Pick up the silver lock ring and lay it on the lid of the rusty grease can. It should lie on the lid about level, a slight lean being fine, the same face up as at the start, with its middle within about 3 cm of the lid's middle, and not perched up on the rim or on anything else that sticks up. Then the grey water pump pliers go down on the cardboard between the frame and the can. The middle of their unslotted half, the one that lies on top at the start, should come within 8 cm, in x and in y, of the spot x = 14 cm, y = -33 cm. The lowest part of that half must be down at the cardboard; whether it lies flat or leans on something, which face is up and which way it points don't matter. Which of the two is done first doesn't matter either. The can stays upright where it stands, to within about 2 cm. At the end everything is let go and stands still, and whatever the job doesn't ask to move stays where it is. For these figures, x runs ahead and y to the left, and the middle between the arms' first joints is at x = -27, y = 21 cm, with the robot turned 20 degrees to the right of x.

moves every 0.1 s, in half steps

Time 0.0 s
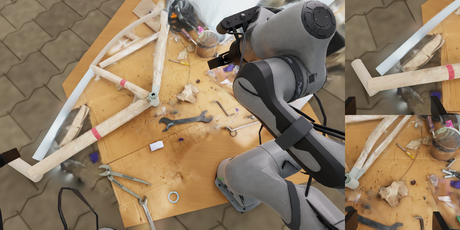C570 R538646352478588541590502543088e591597210 L378646270478589541590502544089e459597144

L528510501496500498460
L557522502493500495460
L557520502493500495460
L573526503492498494460
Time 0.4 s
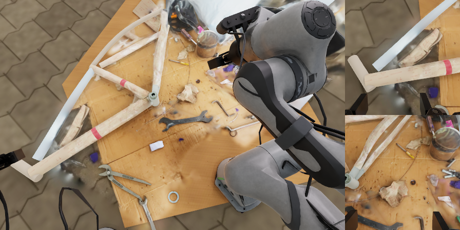C570 R538646352478588541590502543088e591597210 L382648271479590537590503543061e459597144

L585528501490498493468
L600532500490496493479
L581524499495496494489
L582526498495496494500
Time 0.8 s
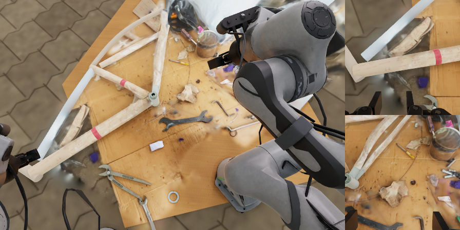C570 R538646352478588541590502543088e591597210 L393652271482593532590503543034e459599142

L585528495493496493500
L596532496490496493500
L581526496492498494500
L582528498492498494500
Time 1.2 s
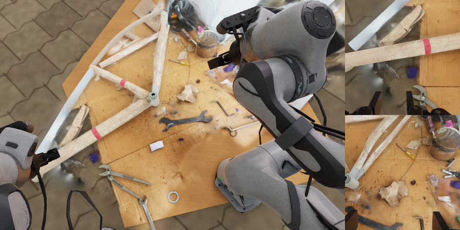C570 R538646352478588541590502543088e591597210 L405656272484595527590503543034e458600141

L586530497492496491500
L596534498489496491500
L579530498492496494500
L581530499490496493500
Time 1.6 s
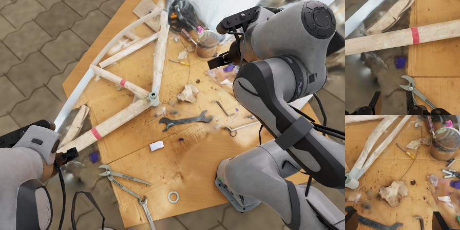C570 R538646352478588541590502543088e591597210 L416660272487596523590502543034e456599140

L586532499489496491500
L596536501486496491500
L579530501489498494500
L582528501489498494500
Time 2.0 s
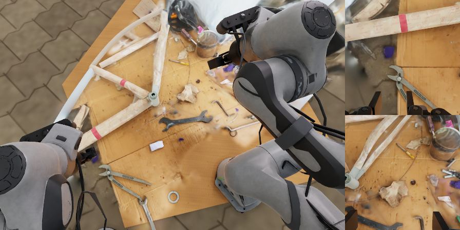C570 R538646352478588541590502543088e591597210 L427665272490598518590501544034e454597141

L589526502488496492500
L600528503486496491500
L583522502488496492500
L585522504488498492500
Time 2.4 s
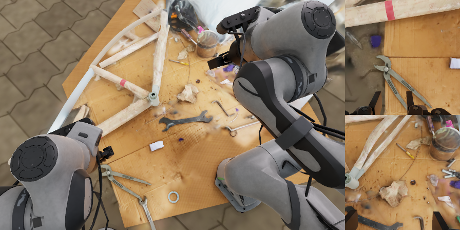C570 R538646352478588541590502543088e591597210 L437669272492599513590501544034e452595143

L589524502486496491500
L596526501486496491500e496466539
L583522502488498492500e498470537
L575520502489498494500
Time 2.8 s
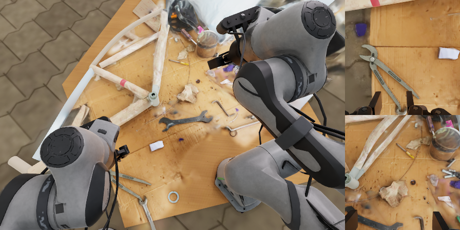C570 R538646352478588541590502543088e591597210 L449674272496600507590500544034e451590148

L566516501490498495500
L564514501492496494500
L558512501493496495500
L550510501493496495500
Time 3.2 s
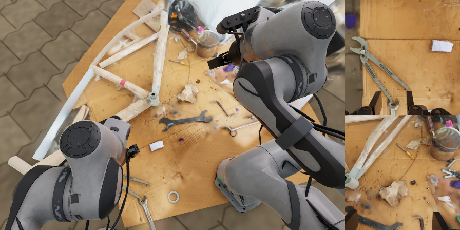C570 R538646352478588541590502543088e591597210 L456676272498600504589500545034e451587152

L542508502494498497500
L540506502496498496500
L537506502
L537504502
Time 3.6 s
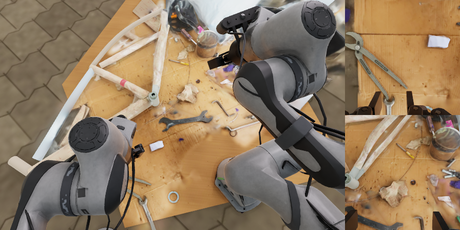C570 R538646352478588541590502543088e591597210 L460678272499600501589501545034e451585154

L535504503497498497500
L530502503
L525502504
L520500504
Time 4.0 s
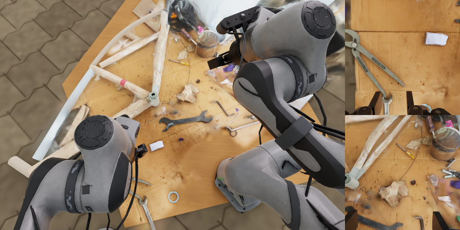C570 R538646352478588541590502543088e591597210 L462678272499600499590501544034e450584156

L518500502
L515498502
L515498502
L513498502
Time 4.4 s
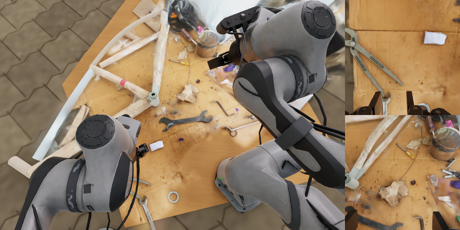C570 R538646352478588541590502543088e591597210 L463678272500600499589500545034e450584156

L510498502
L504500502
hold
hold
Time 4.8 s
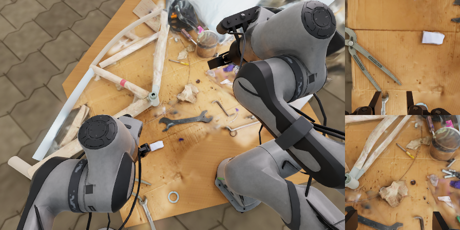C570 R538646352478588541590502543088e591597210 L464678272500600500589500545034e450584156

hold
R478514485499492496473 L472492499503500500500
R459528470496482493473 L445482496
R437540455495474488476 L417474495506500503500
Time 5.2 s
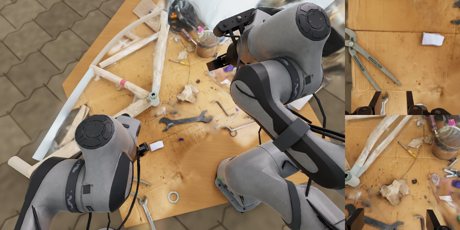C570 R537647351478589541589501545075e591597211 L464677273501600500589499546034e450584156

R426546446493468487486 L396468490507502505500
R423548443493466487500 L385466484505504506500
R444534457495474491500 L412474481503504506500
R445534458495474491500 L412474478503504506500
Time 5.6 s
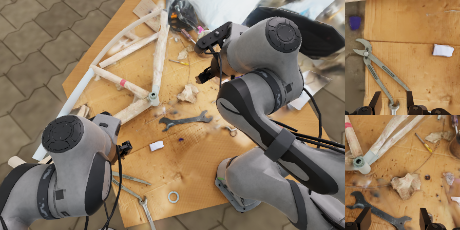C570 R527654344479591536582497557061e596597213 L452673274500600504588498548034e450586153

R442536455493474490500 L408474476503506506500
R433544448492470488500 L396470476503506506500
R444536457493474490500 L413476477501506504500
R444538454493474490500 L412476475501504504500
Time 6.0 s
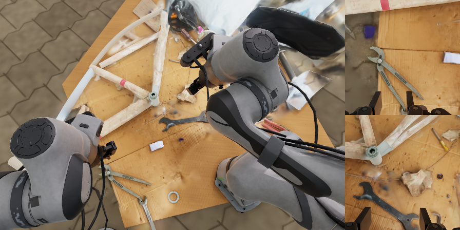C570 R519659338480593531575494566061e598596216 L441669273498600506588498548034e451589150

R444540451493472490500 L408476476501506504500
R437546444492468488500 L398472474503506506500
R450538454493474493500 L415478475501506504500
R448540450493474493500 L415478472501504504500
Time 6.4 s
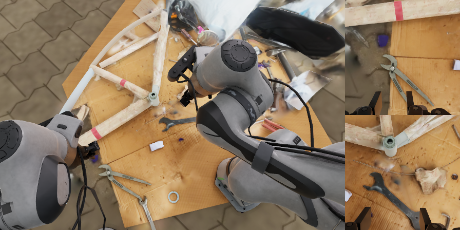C570 R511666330482595525565492576061e600593221 L428665273497600509588498548034e453590149

R448542447493472490500 L412476472501506504500
R442548440493468490500 L401472472501506504500
R451538453495474491500 L418478472500506503500
R453540448495474491500 L419476474500504503500
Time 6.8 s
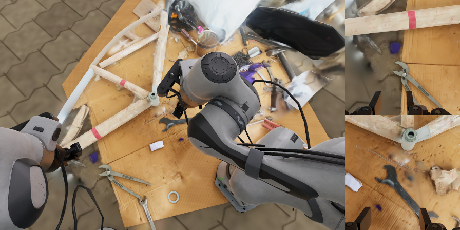C570 R505672322485597521555491583061e601590226 L417662272496599511588498548034e454591149

R454544444495472491500 L419474477501506504500
R450550434493470490500 L410468476501506504500
R458540446495476494500 L426472478501506504500
R463542442493474493500 L430474480500506503500
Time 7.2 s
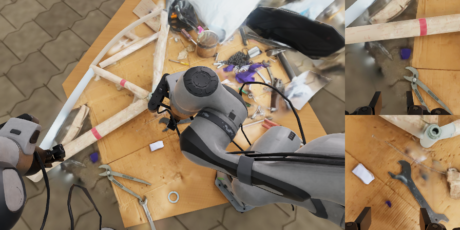C570 R500678313488598517544490589061e601587231 L407659270495599513588498548034e455590150

R464546438495472491500 L430476480500506503500
R462552426493470490500 L423474481500506503500
R467542441495476491500 L436480483
R472542437493474493500 L438482486
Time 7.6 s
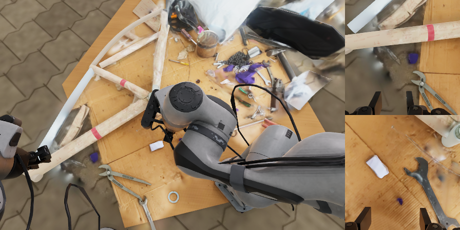C570 R496684305492599514533490594061e600584236 L400656269494599515588498548034e456590150

R474544434493474493500 L441484486498504504500
R473550424493470490500 L437484487498504504500e505488520
R479542438493476493500 L447486486498504504500
R482544433493474493500 L450488487497506503500
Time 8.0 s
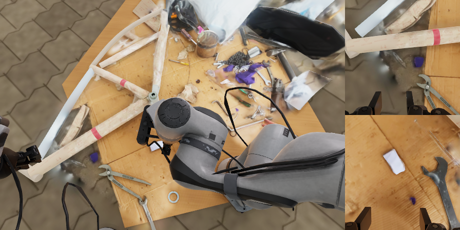C570 R494690296496599510521491597061e598581241 L394654269493599516588498548034e456589152

R485546430492472491500 L452488487497506503500
R485552419493470490500 L451488488500506503500
R487540433495476491500 L458492487499506501500
R490542430493476493500 L467494487499506501500
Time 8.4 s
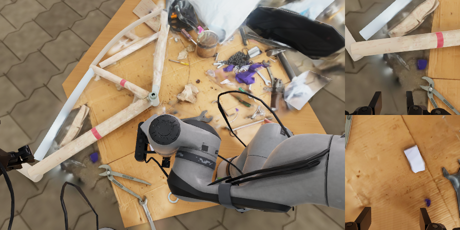C570 R492697285500600507507493599061e594577246 L390652269493598517588498548034e456588154

R493544428492474491500 L474498486497506503500
R495548418491470490500 L478498488497504503500
R496540433493476493500 L479498486497504503500
R499542431493476493500 L479498486497504503500
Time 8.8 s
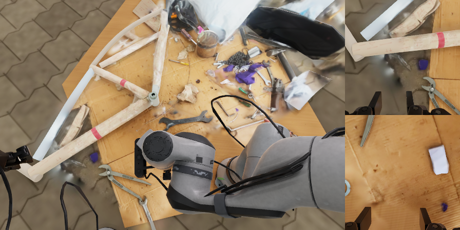C570 R493703276504600505496495600061e590575250 L389652269493598516588499547034e456587154

R502542425493474490500 L484498488
R505548414492470488500 L489500491
R503538429492476491500 L495500494
R502538428493484495500
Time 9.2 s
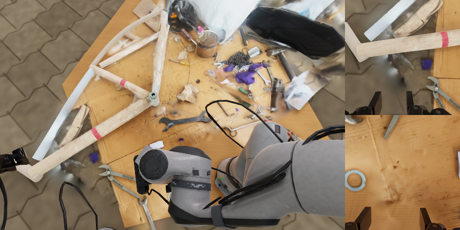C570 R494709266509599504483497599061e585573253 L387652267492598516589500546034e456587154

R500540424494490497500
R502542417496494498500
R503536429e463494498 L503500497
R504532436e466494496 L503500497
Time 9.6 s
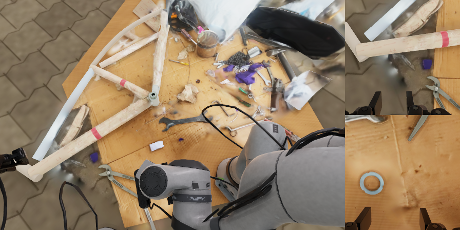C570 R496715255511599503478499598061e579572254 L387652267492598516589500546034e456587154

R504528445
R502524449
R501522453
R500518459
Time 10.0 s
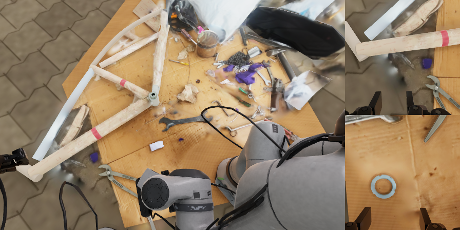C570 R497718249511599503478499597061e576571253 L387652267492598515589500546034e456587154

R500516465
R500512467
R498512469
R498510469
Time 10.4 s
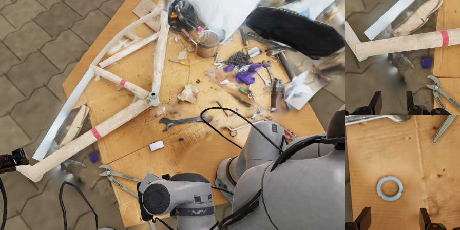C570 R497720247511599503478499597061e573571253 L387652267492598515589500546034e456587154

R497510467
R497508473
R495504477
R494502481
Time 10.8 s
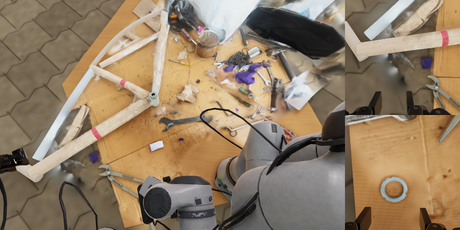C570 R498721245511599503478499597061e572571253 L387652267492598515589500546034e456587154

R494500484
R494498484
R494498484
R493498487
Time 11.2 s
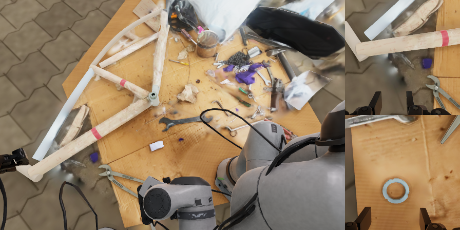C570 R497722244511599503479500598061e571571253 L387652267492598515589500546034e456587154

R496500490
R499500496
hold
hold
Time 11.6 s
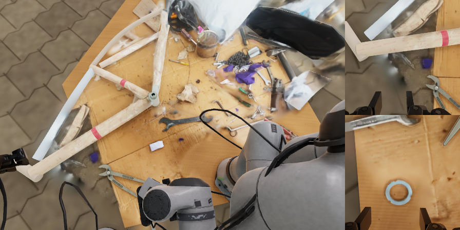C570 R497721243511599502479500598061e570571254 L387652267492598515589500546034e456587154

hold
R501520501
R504540502
R508560503
R512570508
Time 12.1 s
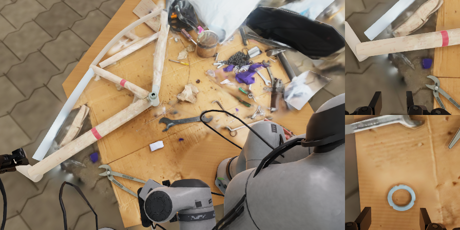C570 R497726241509600502480500598061e565570254 L387652267492598516589500546034e456587154

R512568513
R508548514
R505540512
R502534511
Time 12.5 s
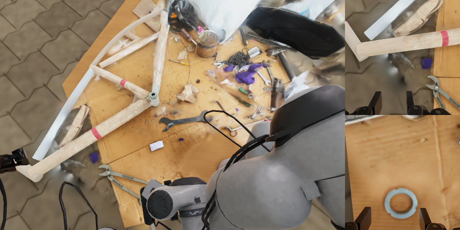C570 R498733241510599501480501598061e554571256 L387652267492598516589500546034e456587154

R500530511
R500528508
R500522508
R500520508
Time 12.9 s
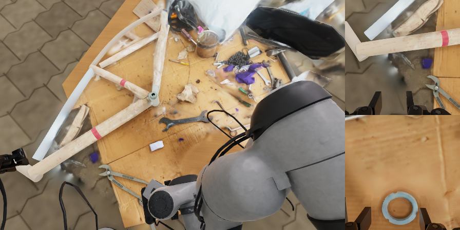C570 R498737242510599502480500598061e546572259 L387652267492598516589500546034e456587154

R497520508
R497520508
R497516511
R497512511
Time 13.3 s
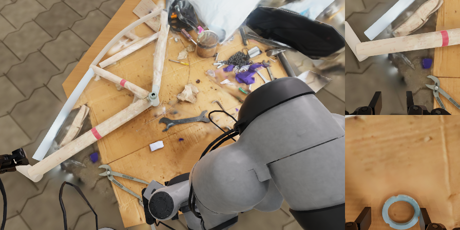C570 R498739241510599502480500598061e542573261 L387652267492598516589500546034e456587154

R497508511
R495504513
R495502513
R497500514
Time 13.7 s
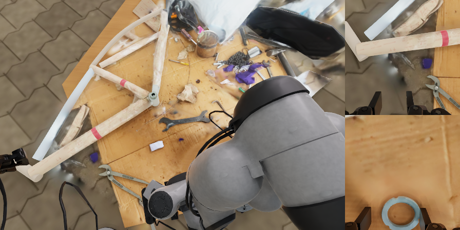C570 R498740241511599502480500598061e540573262 L387652267492598516589500546034e456587154

R498500513
R500500508
R501500504
hold
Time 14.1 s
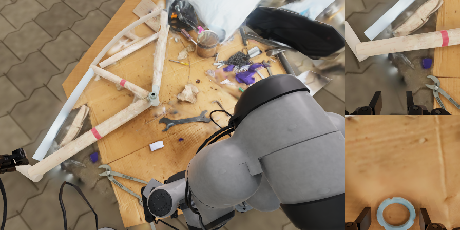C570 R498740243510599502480500598061e540573262 L387652267492598516589500546034e456587154

hold
hold
R503502500500498500460
R504502502500498500460
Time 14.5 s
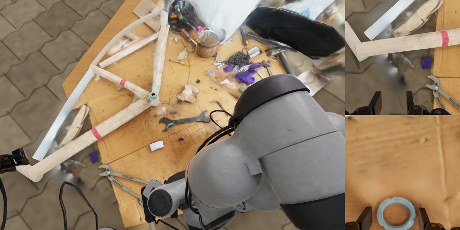C570 R498740243510599502479500598053e540573262 L387652267492598516589500546034e456587154

R504502502500500500460
R503502500500500500460
R503502500500500500460
R503502500500500500460
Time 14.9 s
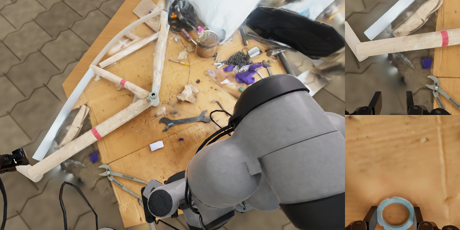C570 R498740243510599502478500598046e540573262 L387652267492598516589500546034e456587154

R503502500500502500460
hold
hold
hold
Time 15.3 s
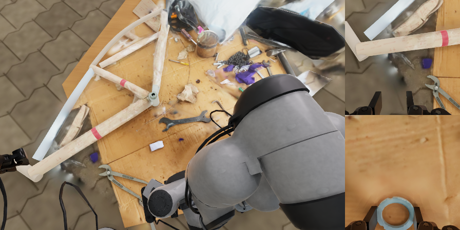C570 R498740243510599502479500598046e540573262 L387652267492598515589500546034e456587154

hold
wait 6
R501482501
R499460501
R495424515
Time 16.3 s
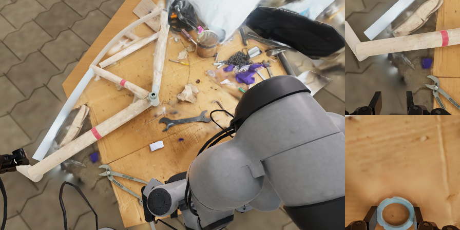C570 R498739242512599500482502598046e543573261 L387652267492598515589500546034e456587154

R486390532503496503490
R476372566505498506490
R471364587505500509490
R475386597504502507490
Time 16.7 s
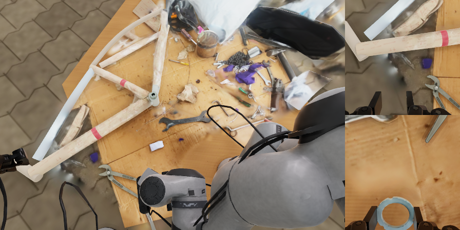C570 R496727250513599501484501599046e561570255 L387652267492598515589500546034e456587154

R482410595501502507490
R489432592500502503490
R497454568
R497464571500500500490
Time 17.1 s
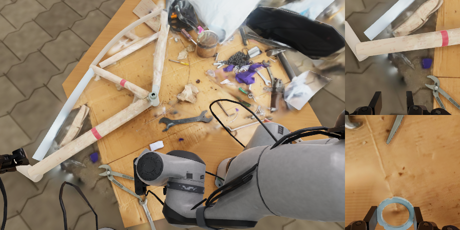C570 R493716264511599501489500599046e573571252 L387652267492598515589500546034e456587154

R493466575500500500490
R489464586500500500490
R489468567
R490468569499500501490
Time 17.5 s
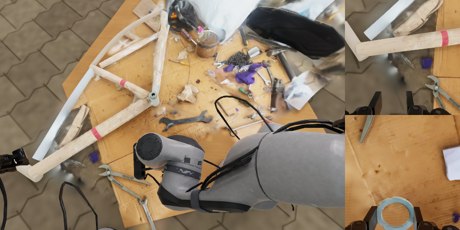C570 R492714276511599501492500600046e573571253 L387652267492598515589500546034e456587154

R493468572
R494466585500500500490
R496470566
R498472569499500499490
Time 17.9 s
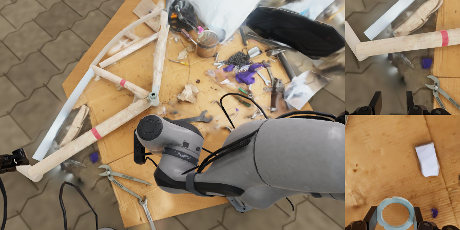C570 R492711287510599501495499600046e572571253 L387652267492598515589500546034e456587154

R501474572
R502474585499500499490
R500478565
R503480568496500498490
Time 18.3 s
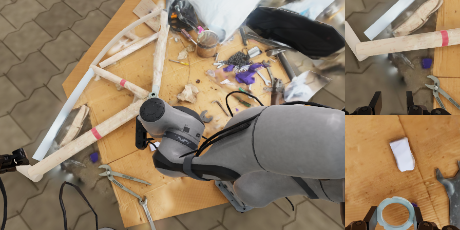C570 R493709298510599502498499600046e571570254 L387652267492598515589500546034e456587154

R505482571
R509482584496500498490
R506484565
R508484568496498498490
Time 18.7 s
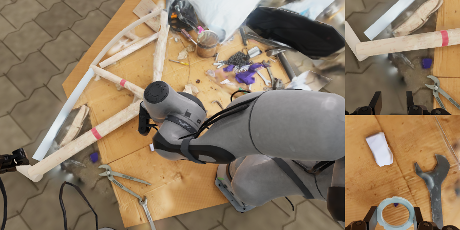C570 R496708310510600501501499600046e568570257 L387652267492598515589500546034e456587154

R511484571499498499490
R516482583499500499490
R510484564
R513486567
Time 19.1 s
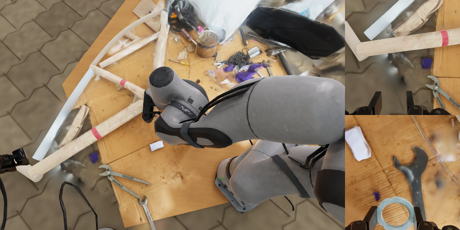C570 R499707321510599501505499600046e566570260 L387652267492598515589500546034e456587154

R515488573496498498490
R521486584496500498490
R514488566
R514488569497498500490
